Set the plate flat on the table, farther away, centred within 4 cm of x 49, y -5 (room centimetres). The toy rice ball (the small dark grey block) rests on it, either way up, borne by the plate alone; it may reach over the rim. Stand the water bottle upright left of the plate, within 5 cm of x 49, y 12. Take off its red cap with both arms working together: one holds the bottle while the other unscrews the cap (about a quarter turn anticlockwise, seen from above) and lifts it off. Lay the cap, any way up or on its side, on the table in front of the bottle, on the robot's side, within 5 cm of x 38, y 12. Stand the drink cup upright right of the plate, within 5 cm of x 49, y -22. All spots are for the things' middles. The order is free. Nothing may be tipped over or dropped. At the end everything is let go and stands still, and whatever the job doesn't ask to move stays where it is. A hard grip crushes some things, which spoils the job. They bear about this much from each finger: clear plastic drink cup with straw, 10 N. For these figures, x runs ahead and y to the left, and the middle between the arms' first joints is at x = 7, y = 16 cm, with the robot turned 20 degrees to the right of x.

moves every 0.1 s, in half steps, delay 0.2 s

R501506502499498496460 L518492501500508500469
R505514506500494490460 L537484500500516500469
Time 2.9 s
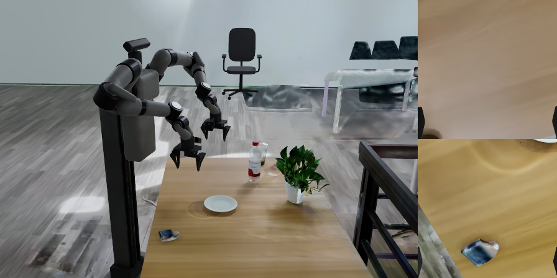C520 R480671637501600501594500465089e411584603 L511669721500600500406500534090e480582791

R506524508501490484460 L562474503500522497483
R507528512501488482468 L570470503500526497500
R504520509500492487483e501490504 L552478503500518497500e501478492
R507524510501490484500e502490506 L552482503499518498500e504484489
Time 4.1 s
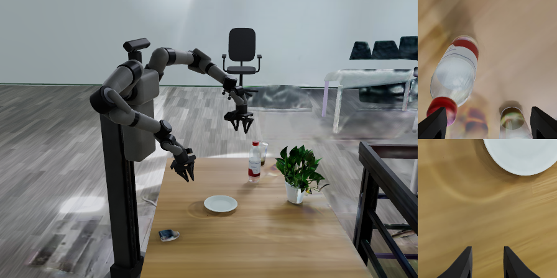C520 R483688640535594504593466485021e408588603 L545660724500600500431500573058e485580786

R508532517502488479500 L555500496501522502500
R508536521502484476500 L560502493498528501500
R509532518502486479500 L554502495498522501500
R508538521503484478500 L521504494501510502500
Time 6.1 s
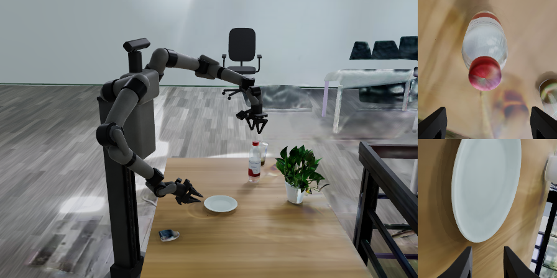C520 R493713648581552526549415517021e409622608 L561660725500600501449499586058e493586778

R507496512e490512503
R507494510e490510503
R498500511
R492506506
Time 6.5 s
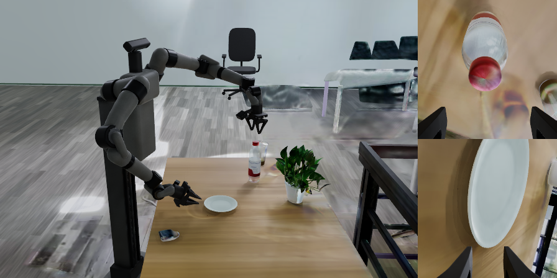C520 R494713648583549526546413517021e408624608 L561660725500600501449499586058e493586778

hold
hold
hold
hold
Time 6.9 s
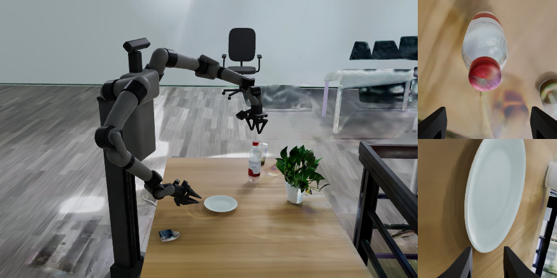C520 R492714650582550528548414517021e408625608 L561660725500600501449499586058e493586778

hold
hold
hold
hold
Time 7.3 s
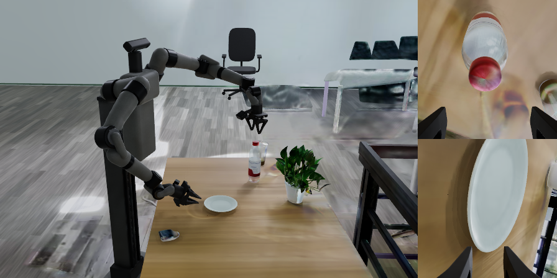C520 R492714649582551527548414517021e408626609 L561660725500600501449499586058e493587778

R506516505 L502520499
R512536509 L503542498
R516544515 L502558499
R520540523e493554528 L498564501
R526522521e488546524 L498550501
R520516520 L500536500
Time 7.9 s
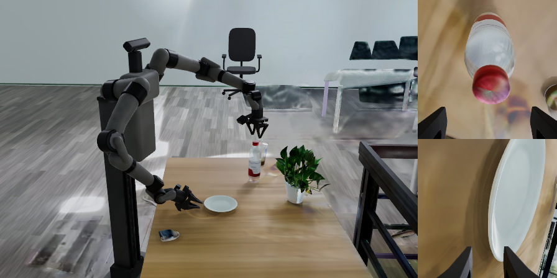C520 R496721650582551527547414518021e409631612 L562668724500600500449500586058e494590776

R521508524 L501528502
R529502518 L501528502
R532498513e498524514 L500518503500500500461
R534498512e495526516 L500508503500500500461
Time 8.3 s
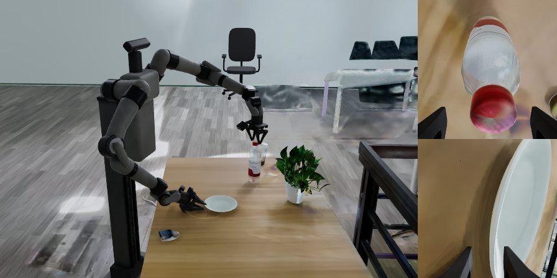C520 R499724653581551528548414517021e408637615 L562674723500600500449500586058e495594775

R515500514503500500479 L502502503502500499475
R500502520504498502479 L502502503502500499488
R500500510503500500493 L502500503502500499488
R500500507 L502500503502500499488
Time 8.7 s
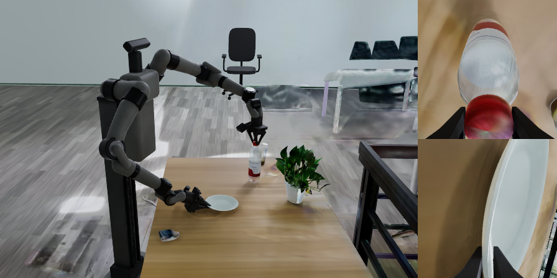C520 R504723653582551527548414518004e408639617 L562676723499600500449500586031e495594775

R500500507
R500500507
R500502507
R499502506
L498482501
L498466501
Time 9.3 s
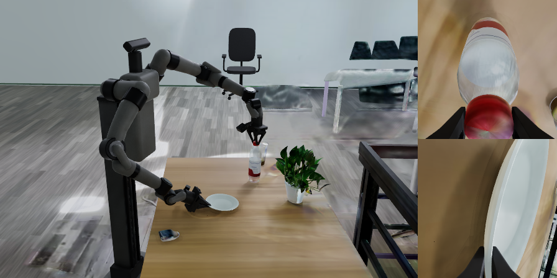C520 R504723654582550527548414517004e408640617 L562676724500600500449500586031e495594775

L500466500
R498484501 L508456497
R498468501e476492491 L504452495
R502468496e474494492 L504462492
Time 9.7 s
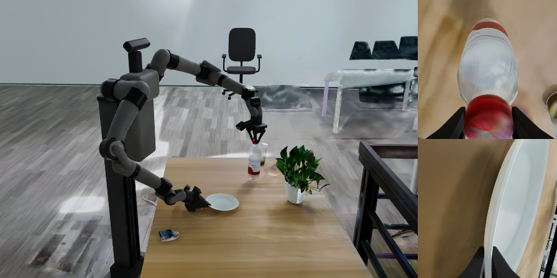C520 R504723655581551528548414517004e407639617 L561672724499600501450498587031e494593776

R502482486 L506476495
R500488490 L503488498
R504484492 L502490496
R505482494 L502490496
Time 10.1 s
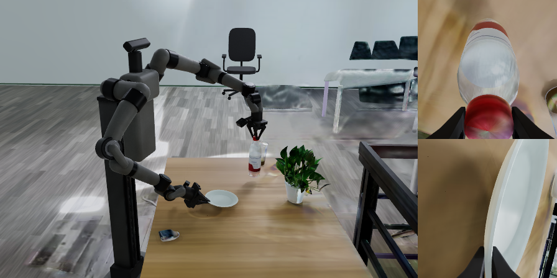C520 R503719655581551528549414516004e405639616 L562669724500600501450499587031e494591776

R504488489 L502490496
R506492488e488502501 L503490498
R507492490e490504503 L503492498
R504494495 L502494499
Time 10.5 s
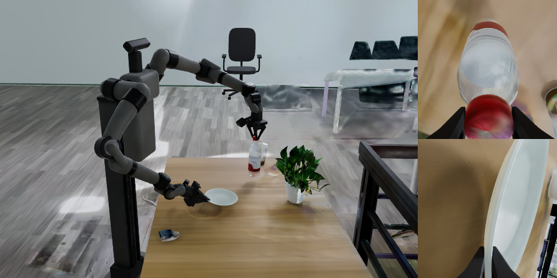C520 R503717655581551528549414516004e404638615 L561668724499600501450499586031e494591776

R502496496
R501496494
R502496496
R502496496
R503496500
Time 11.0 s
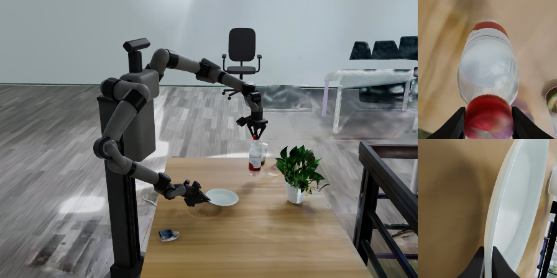C520 R504717654581551527549414516004e403638615 L562668723500600500450499586031e494590776

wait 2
R520498487500498500496 L492500493500506500490
R541500474 L485500486500512500490
R558500461 L473502478500522500490
R559500468500500497496 L466506475500528500490
R538510487 L458508471500536500490
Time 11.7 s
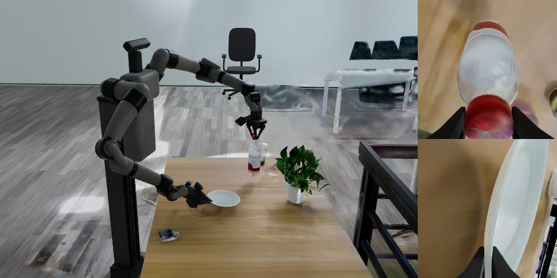C520 R509717650581551529548414519004e406639616 L559667721499600500456500590031e494590776

R522518493 L456506465499538498490
R512522499 L454504459499540498490
R510518500e501526522 L453504458499542498490
R510506500500500497522e494522519 L453504460500542500490
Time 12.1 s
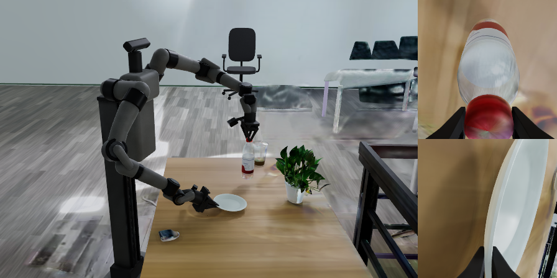C520 R513722648580552530549415518004e410642618 L550668714499600500480499598031e494590776

R502506506502500499522 L448504454500542500490
R499504508503500500516 L451506454499540498490
R499504506 L451506454497540500490
R482500496 L452506459498540501490
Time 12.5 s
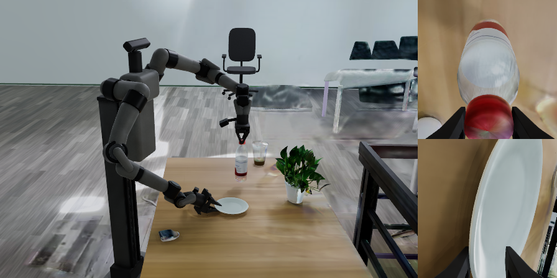C520 R515722647581550530547414518025e409644620 L540668707500600501508499600031e495591774

R466498491 L452506459500540500490
R460488483506502505500 L461510464498532501490
R464480482514504509500e464478479 L467514470498526501490
R477466492522502513500e472476479 L477526482500518500490
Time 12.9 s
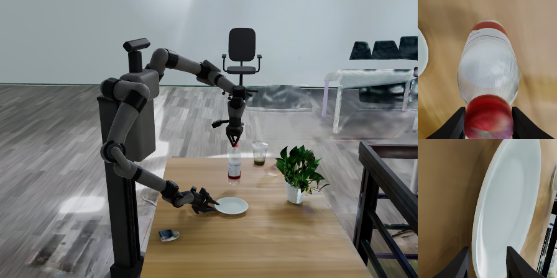C520 R510721646581551531548414517025e406642618 L532669699500600501533499594031e496592772

R482466496527504520500 L479534488498512501490
R489470506530504520540 L484536492500506503490
R500474510530504520540 L488538497
R508482517530502520540 L493524498
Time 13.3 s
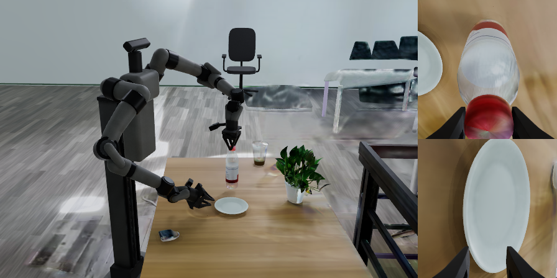C520 R506714648576552539557418499039e403638614 L529673697501600501540499592031e497595770

R510484523532502519531 L496514501
R512486526532504519519 L496506498
R512488529532504519507 L496506498
R513488530533504518500 L496506498
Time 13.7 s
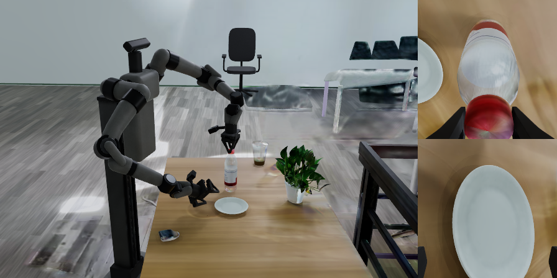C520 R507710653569552550568430480088e404637613 L529675697500600501540499591031e497597769

R513488530533504518500 L497506500
R513490530534502519500 L497506500
R514488532534502519500 L497504500
R514486532532504519500 L498504501
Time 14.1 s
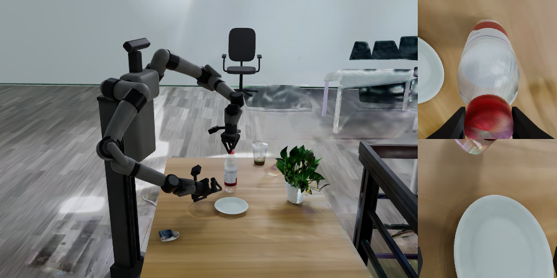C520 R509708659563548561576446463089e406639615 L529675696500600501541499591031e497597769

R514486532532504519500
R511490532534502519500
R510490533534502519500
R507494520520502513500
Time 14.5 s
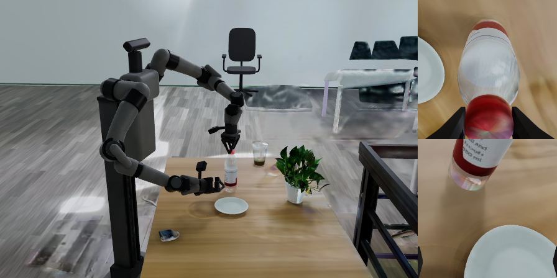C520 R511706666559541570581467451089e408641617 L529675696500600501541499591031e497597769

R507494520517502510500
R507494520521502512500
R507494522522502513500
R504498512512502509500
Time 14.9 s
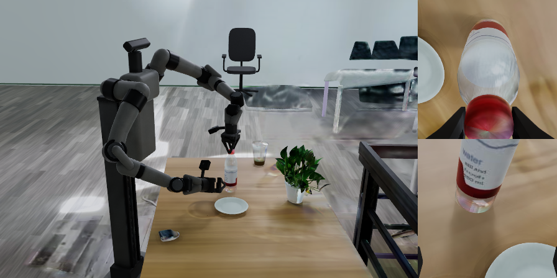C520 R513704670557534575582481446089e410643618 L529675696500600501541499591031e497597769

R503498510510500507500
R502498513512500509500
R504498515513502508500
R502498513513502508500
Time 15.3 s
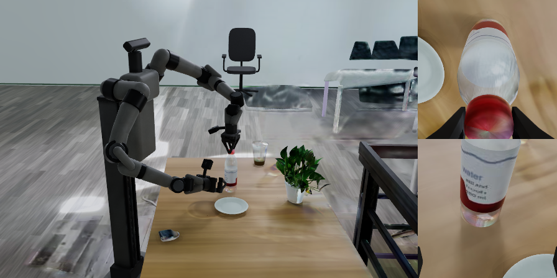C520 R513703672555531577583490445089e410644620 L529675696500600501541499591031e497597769

R502498513513500508500
R501502512512500509500
R500502507508502507500
R499502506
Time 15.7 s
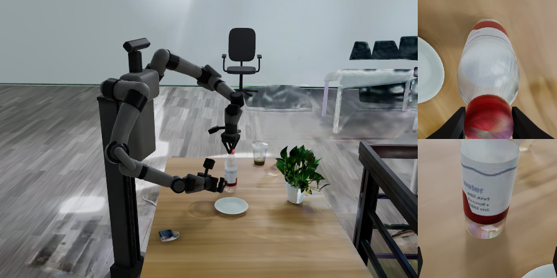C520 R514702674555527579583498444089e411645620 L529675696500600501541499591031e497597769

R498504504
hold
hold
hold
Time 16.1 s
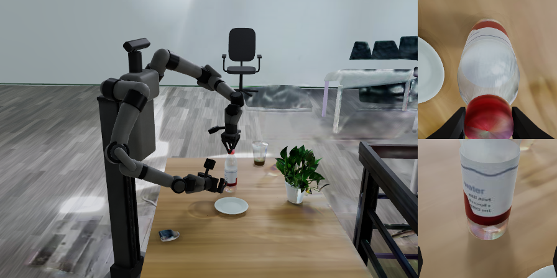C520 R514702675555527579582499443089e412646621 L529675696500600501541499591031e497597769

R514506519
R528512537
R537512552
R544514555
R535506536
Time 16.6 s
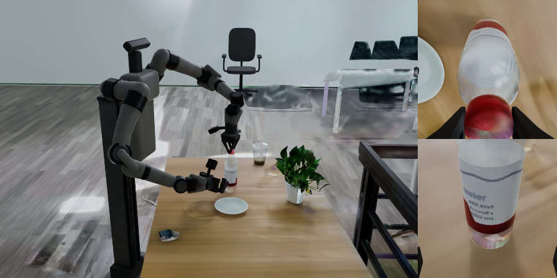C520 R517705681554527580582502443089e414648625 L529675696500600501541499591031e497597769

R531502532
R533508530
R535506536
R531500534
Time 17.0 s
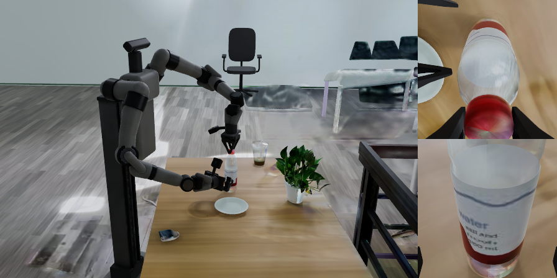C520 R523707689554527580582502443089e420652631 L529675696500600501541499591031e497597769

R530500530
R529500528
R526498528
R525498526
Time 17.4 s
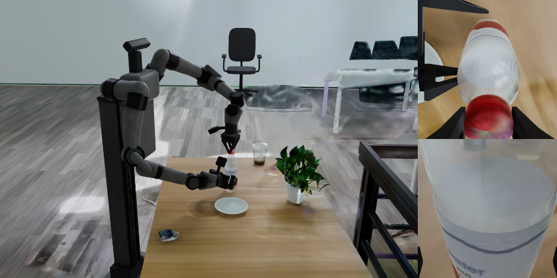C520 R528708697554526580582502443089e425654637 L529675696500600501541499591031e497597769

R517500512498500497460
R510500503498500497460
R505500496497500500475
R502500496497500500493
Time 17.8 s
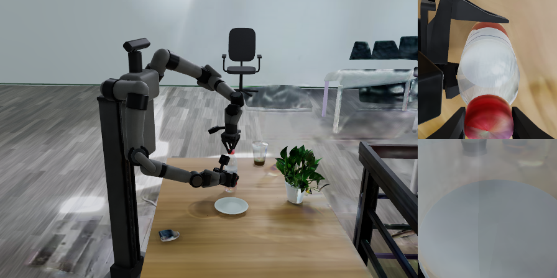C520 R531708700554526580582501443057e428655640 L529675696500600501541499591031e497597769

R502500496497500500493
R502502496497500500493
R502500496
R502500496
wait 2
L499500498498478501490
L497500500498454501490
L497500500500426500490
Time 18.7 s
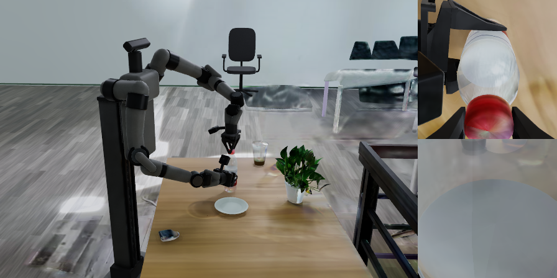C520 R531708700554527580583501444057e428655640 L529675696501600500537500593031e496597770

L498500504501410502490
L496500505501404502490
L495500506501402502490
L495500506501408502490
